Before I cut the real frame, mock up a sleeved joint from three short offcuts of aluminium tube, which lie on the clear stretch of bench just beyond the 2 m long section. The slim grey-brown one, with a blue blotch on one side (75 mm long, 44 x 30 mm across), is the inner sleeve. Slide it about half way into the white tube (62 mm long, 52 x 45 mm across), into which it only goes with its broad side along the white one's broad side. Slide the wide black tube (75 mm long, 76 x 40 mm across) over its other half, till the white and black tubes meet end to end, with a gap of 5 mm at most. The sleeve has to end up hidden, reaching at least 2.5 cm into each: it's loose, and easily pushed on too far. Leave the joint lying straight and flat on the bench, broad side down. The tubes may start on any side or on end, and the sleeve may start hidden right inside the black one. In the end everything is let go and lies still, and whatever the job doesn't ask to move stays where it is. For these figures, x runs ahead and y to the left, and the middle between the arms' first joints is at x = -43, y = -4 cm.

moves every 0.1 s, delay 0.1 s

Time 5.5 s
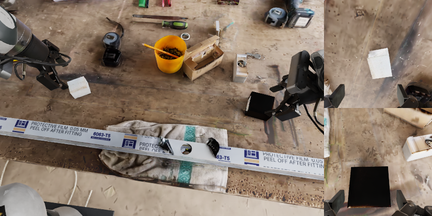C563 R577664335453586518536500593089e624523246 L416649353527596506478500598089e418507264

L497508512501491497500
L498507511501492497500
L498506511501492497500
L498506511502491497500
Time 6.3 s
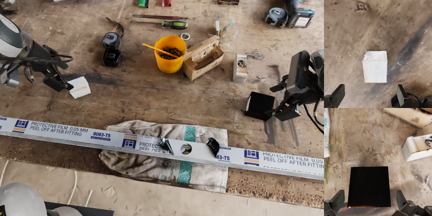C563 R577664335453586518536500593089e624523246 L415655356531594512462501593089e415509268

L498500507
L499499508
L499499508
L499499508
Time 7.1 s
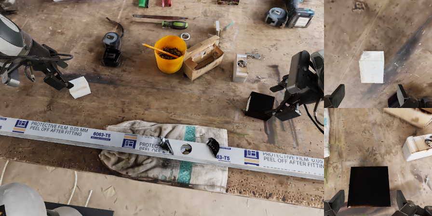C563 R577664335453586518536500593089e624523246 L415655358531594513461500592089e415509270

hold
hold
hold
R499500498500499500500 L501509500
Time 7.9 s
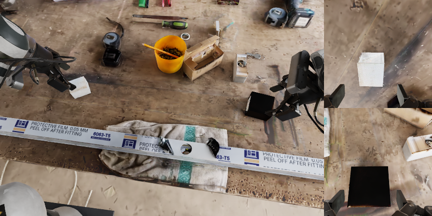C563 R577664334453587518535500594089e623523246 L415661358531594514460500592089e413512274

R501508498 L502529501
R502510499 L502523503
R502510500 L501519503
R501508502 L501512503
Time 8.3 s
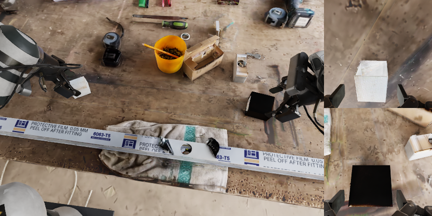C563 R577665333454587517534500594089e623523247 L416668357531594513460501592089e410515279

R501509503 L500509502
R501510504 L500506502
R500512504 L500506501
R500513504 L500504501
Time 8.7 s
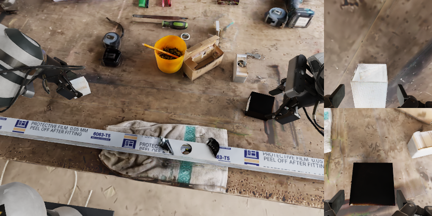C563 R578667333454587515533501594089e623524248 L416671358532594513460501592089e409517282

R499514505 L500503500
R498511506502500502500
R498508506502500503500
R498506506502500503500
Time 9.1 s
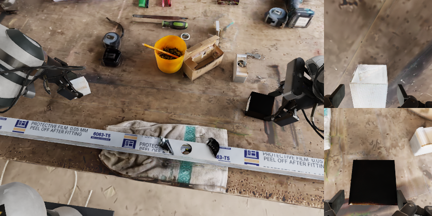C563 R578670332454588515533501594089e624525250 L416671358532594513460501592089e409517282

R499505506
R500505506
R500505506
R500504505
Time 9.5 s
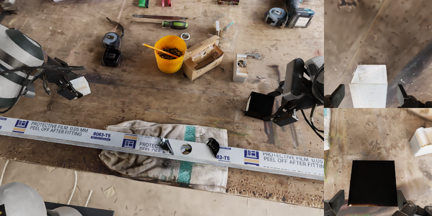C563 R577670332454587516533501594089e625526250 L416672358532594513461500592089e409517282

R499503504
R499502503
R499500502
hold
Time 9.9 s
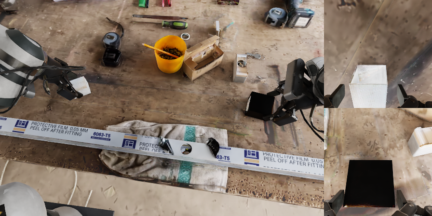C563 R577671334452586517533500594089e627528250 L416672358532594513462500592089e409517282

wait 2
R501499499
R501499498
R501499498
R501499498
R501499498
R501499498
R501499498499500499460
R501500498499500499460
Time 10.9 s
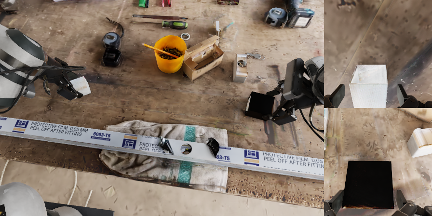C563 R577671334452586517533500594088e627528250 L416672358532594513462500592089e409517282

R500500498499500499460
R499500498499500500460
R499500498499500500460
R499500498499501500460
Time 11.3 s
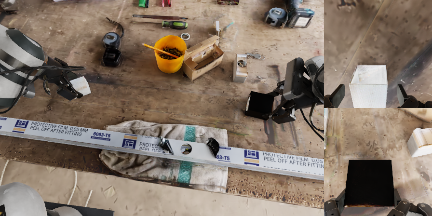C563 R578671334453586517533500594077e626528251 L416672358531594513462500592089e409517283

R499500498
R499500498
hold
hold
R500497500498497496490
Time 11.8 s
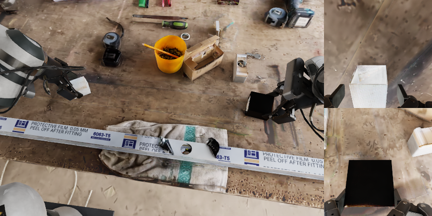C563 R578671334453587517533500594077e626527251 L416672358531594513462500592089e409517283

R500493502497494492490
R499489504496490486490
R501485507494487481490
R502484509494485477490
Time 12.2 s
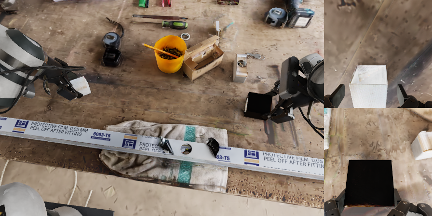C563 R575670334459591511526500597077e618523253 L416672358531594513462500592089e409517283

R504483511495485475490
R504483511496485475490
R505484510497486475490
R504487510498486475490
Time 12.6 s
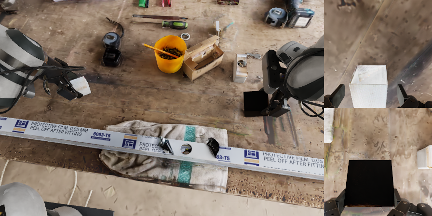C563 R574666335478598503512500599077e602516257 L416672358531594513462500592089e409517283

R503489509498486476490
R501491509499486477490
R500493509500486477490
R500494509501487477490
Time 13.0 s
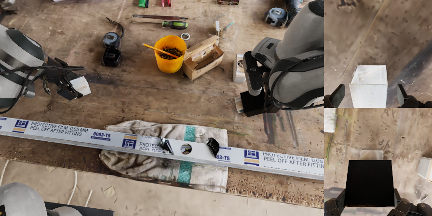C563 R572663337503600501495499600077e590513258 L416672358531594513462500592089e409517283

R499496508502488476490
R498497506502492476490e494506513
R498499504503495475490e498509517
R497501502503498475490
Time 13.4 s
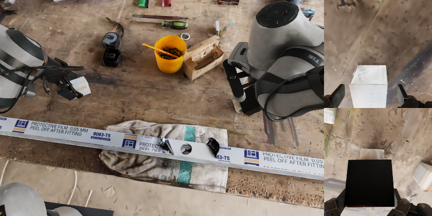C563 R570660338530595507481499598077e583513260 L416672358531594513462500592089e409517283

R495503503503500475490
R492506503503502474490e502525540
R491508502503502474490e504532548
R488511504503502475490
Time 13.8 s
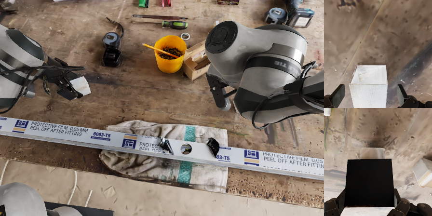C563 R568658337553584512479499598077e580515263 L416672358531594513462500592089e409517283

R487512506503503476490
R485513506504503476490
R484514506504503477490
R485517505503504481490
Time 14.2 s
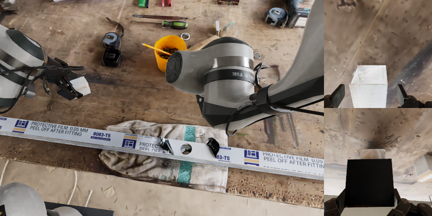C563 R565656336577562518478499597077e580527278 L416672358531594513462500592089e409517283

R487520503501505485490e524588563
R491519502499505491490e524575548
R494516501498505496490
R499508500498505499490
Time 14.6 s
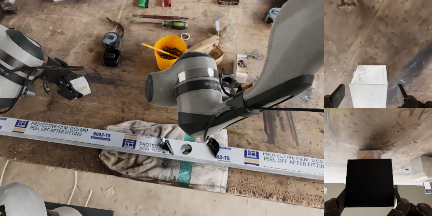C563 R561659337584549521477499597077e583542291 L416672358531594513462500592089e409517283

R503498500498505500490e527532512
R504486501498504501490e531524507
R504479500498504501490
R504475499497504502490
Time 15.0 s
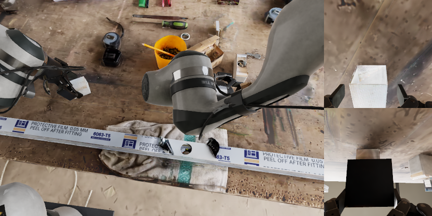C563 R561655338585548520479498598077e587547293 L416672358531594513462500592089e409517283

R505471498496502501490e528508498
R504469496495502502490e528506497
R503469495494501503490
R500477495493502509490
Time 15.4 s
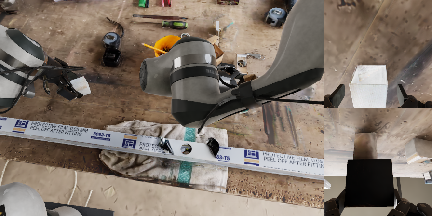C563 R561644339585550519480495598077e593546291 L416672358531594513462500592089e409517283

R497483494491502513490
R493490492490503519490
R489496492489503524490e550511486
R486501493489503528490e554516485
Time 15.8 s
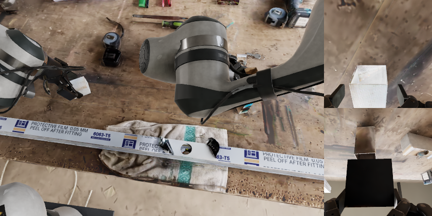C563 R558638339579559518482495598077e600544288 L416672358531594513462500592089e409517283

R484504493489503530490
R483507493489502532490
R482508492489502532490
R480508492489502532490
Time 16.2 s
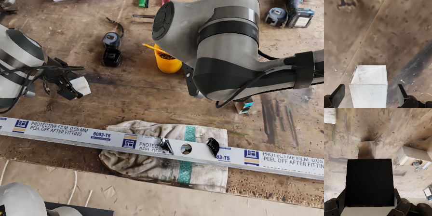C563 R553637338559579513485496599077e614547283 L416672358531594513462500592089e409517283

R479507492490501533490
R477506493490501533490
R477505493491501533490
R477504493491501534490
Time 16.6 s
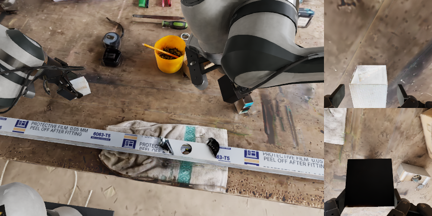C563 R549638338539592508488497599077e625552278 L416672358531594513462500592089e409517283

R476503494492501534490
R476502494492500534490e542548474
R475501494493500535490e539547472
R475510494494500535490
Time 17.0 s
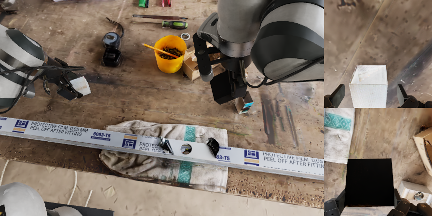C563 R542640337509600502491498600077e636563272 L416672358531594513462500592089e409517283

R476519495494500534490
R477532494495500532490e529546471
R477540495495499531490e524542474
R480538497497499527490
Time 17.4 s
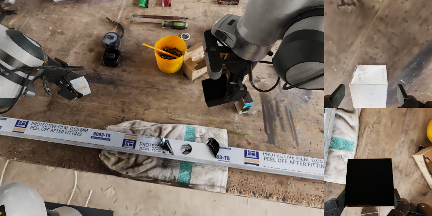C563 R537646336485599499493500600077e643572266 L416672358531594513461500592089e409517283

R483536499498499524490
R484531502500499522490e511525485
R484528504501500521490e508519488
R489522504501500517490
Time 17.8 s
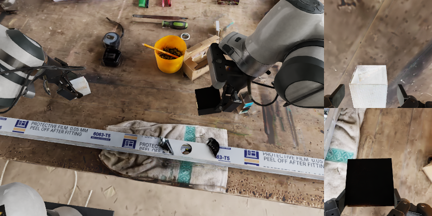C563 R533659334466594496494502600077e646579261 L416672358531594513461500592089e409517283

R494517504501499513490
R496513505501499510490e502501496
R496510506502499509490e501498499
R498510506501499508490
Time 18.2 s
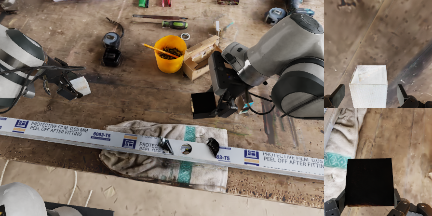C563 R530666334456590496495502600077e647581260 L416672358531594513461500592089e409517283

R499509506501499506490
R499507506501499506490e498492503
R500507507501499505490e497489505
R501508507501498504490
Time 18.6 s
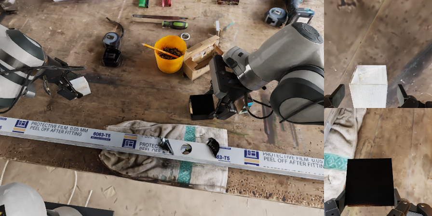C563 R529669333452588497496501600077e647581260 L416672358531594513461500592089e409517283

R502506508501498502490
R501503508501498502490
R500501508501499503490
R500500508501499503490
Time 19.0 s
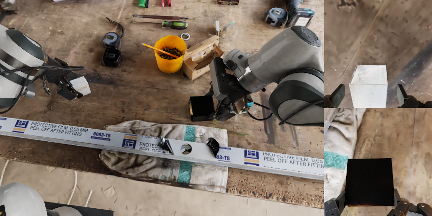C563 R530671333452588497495501600077e647580261 L416672358531594513461500592089e409517283

R500500507501499503490e498494503
R501500507501499503490
R501500506
R501500504
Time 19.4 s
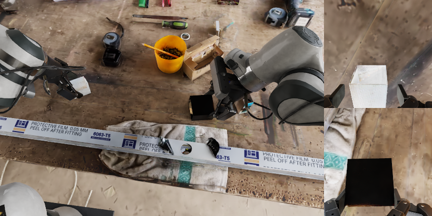C563 R530671334451587497495501600077e647579261 L416672358531594513461500592089e409517283

R500500502
hold
hold
hold
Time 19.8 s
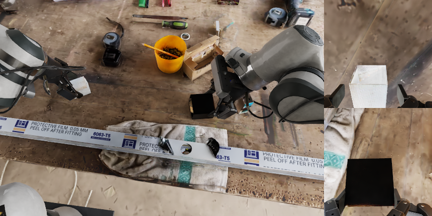C563 R530671335450587497494500600077e646578262 L416672358531594513461500592089e409517283

hold
hold
R500499500500500500514 L500500500500501500460
R500499500500500500512 L500500500500501500460
R500499500500500500512 L500500500500501500460
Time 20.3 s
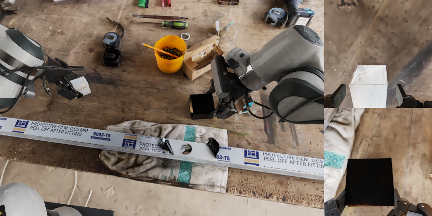C563 R530671335450587497494500600079e646578262 L416672358531594513461500592082e409517283

R500500500500500500507 L500500500500501500460
L500500500500501500460
L500500500500501500460
L500501499500501500460
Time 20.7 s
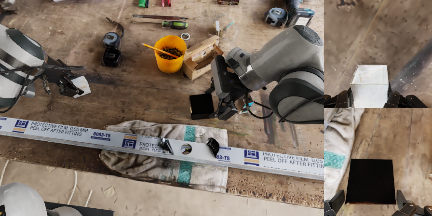C563 R530671335450587497494500600089e646578262 L416671358531594513462500592053e409517282

L500501499500501500460
L500501499500501500460
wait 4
R500498499 L501495499
R499496498 L503489499500502500490
R499491497 L513486497500507500490
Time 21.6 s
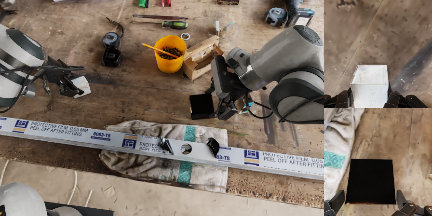C563 R530671335450587497494500600089e646578262 L417671358532594513463500593053e409517282

R499486497 L522483495500512500490
R502476497 L534485491500518500490
R507469497499500498500 L542489488501521500490
R509476495e503480490 L532493489501516501490
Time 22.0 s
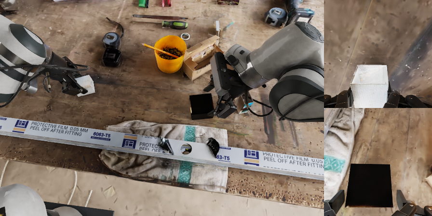C563 R528667336449586498494499600089e646577262 L423668357534594508475501597053e411515281

R516477495499499492500 L533495488501517501490
R521479494499498487500 L536495486500520501490
R519484493499498488500 L527495489500516500490
R521488493500499483500 L532495489501517500490
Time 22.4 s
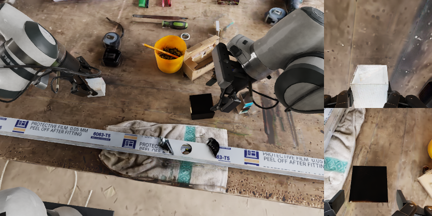C563 R530660337452588498493499600089e646571261 L434668354535594501494501600053e415515281

R523493493500499478500 L536494489501520500490
R519497493500500481500 L528495491501515500490
R519496496501500477500 L531496491501516500490
R522496497501501474500 L533497491501518500490
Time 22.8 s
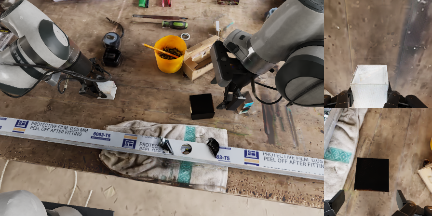C563 R534657336465594497490499599089e642562262 L443667351534594495511501599053e417515281

R525495499502501470500 L530502493501516500490
R528494502504501468500 L526506495501513500490
R529493506505501467500 L517509499501508500490
R531492508506500466500 L509512501501504499490
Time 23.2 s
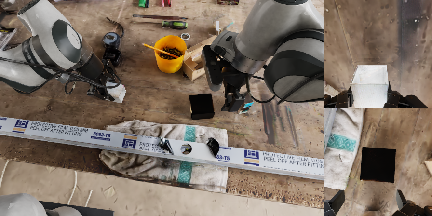C563 R538656334487599496487502599089e635551266 L451668348533594490526501596053e420515281

R532491510507500466500 L504510503
R532489511508500467500 L503508506
R531488511509501467500 L502505507
R531488511509501468500 L502504508
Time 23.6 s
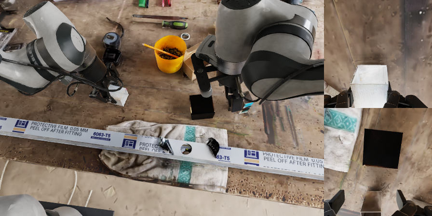C563 R544654334516599499483504599089e622540271 L453670347533594489529502596053e420516283

R531489511510501468500 L501503508
R530489512510501469500 L501503508
R525490512509501476500 L502503506
R522490512508501479500 L502502504
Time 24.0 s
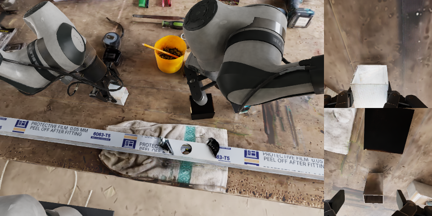C563 R550653334542590504481504598089e610534275 L452670348533594490529500596053e420516283

R522490512508502482500 L502501502
R522491511508502482500
R519492510508502484500
R517492509508501484500
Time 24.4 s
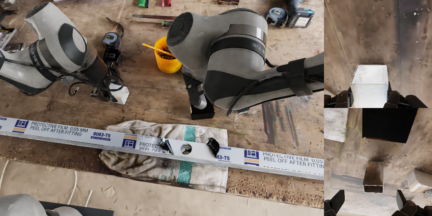C563 R554651335556583507480505598089e602531278 L453671349533594490529500596053e419517284

R516491509508501484500
R515491509508501486500
R512492509507502489500e493507509
R510493509507502493500e498507507
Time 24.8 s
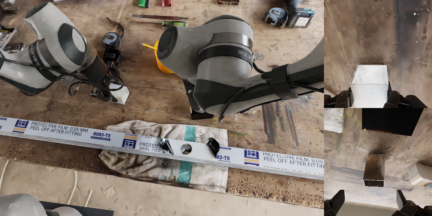C563 R556650335565575510479505598089e597531279 L453671349533594490529500596053e419517284

R508495509506503495500
R507497508506503497500
R506498507505503497500
R505499507505503497500
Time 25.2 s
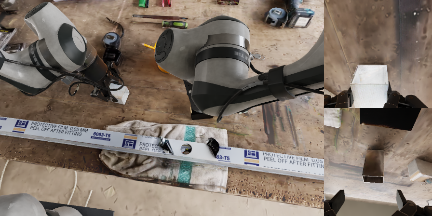C563 R557649335568573512479504598089e596531280 L453671349533594491529499596053e419517284

R503500505504502498500
R500502503
R499502501
hold
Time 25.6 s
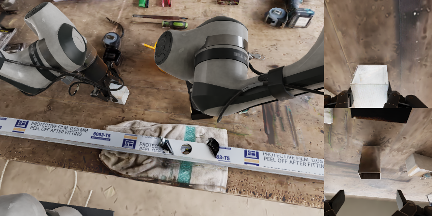C563 R559649337570571513481500598089e596532281 L453671349533594491529499596052e419517284

hold
hold
hold
hold
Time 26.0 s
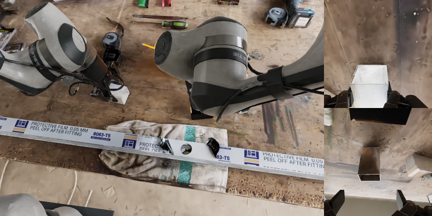C563 R558649337569571513482500598089e596533281 L453671349533594491529499596052e419517284

R500507498 L500500499500500501526
R500516495 L500500499500500501526
R502527495 L499490499499500501526
R504536495e509526517 L498480499499500501519
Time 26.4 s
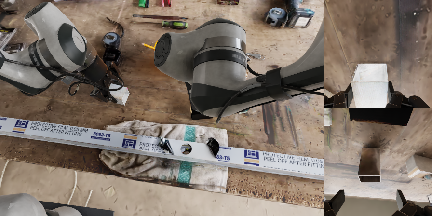C563 R558651337570570513481500598089e596534282 L453671349533594491529499596064e419516284

R504536497e513528517 L492468500499500499521
R504532497 L486458500498500498513
R503524496 L484461499498500498511
R502515498 L475464501497500495500
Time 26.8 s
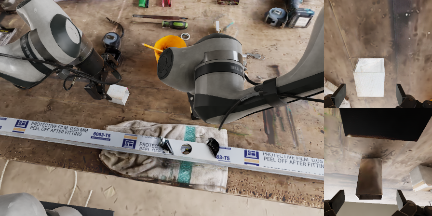C563 R560660336570570514481500598089e598540287 L452663350534594491529499596088e420513279

R501508499e512515505 L468468502497500493500
R501505501e512514504 L464471503496500491500
R500503500 L460474505496500489500
R499502499 L462476506496500489500
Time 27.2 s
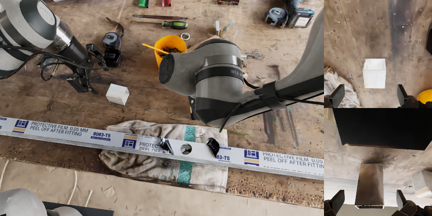C563 R561663336571569514481500598089e599544288 L443653351539591489529499596090e419510272

L466480507496500489500
Re514510500 L472483506496501491500
Re515510500 L482489505497501493500
L486493505497501494500
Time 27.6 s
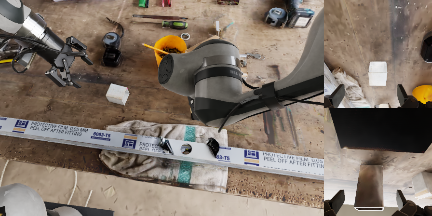C563 R560663336571569514481500598089e600546289 L432647352547587487528499596090e415510271

R501502498 L488496504497501495500
R502502498 L487497504497500495500
R501501498 L487498504497500495500
Re506507501 L487498504497500495500
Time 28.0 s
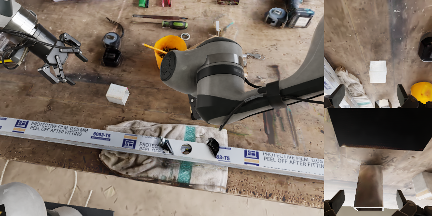C563 R561664336569571512482500598089e603549289 L429644353550585486529499596090e413510271

R500499499e506507501 L488499504497501495500
L488499504497501495500
L488499504497501496500
L490501503497500497500
